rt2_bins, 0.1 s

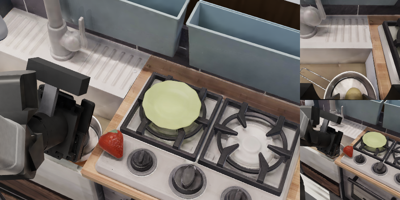R 282 94 -31, 76 -2 -65, -1 -100 1, 43. Camera -18 -192 631, 53 24 -81, 42 -91 0

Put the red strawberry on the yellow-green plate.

0 131 129 136 131 122 128 107
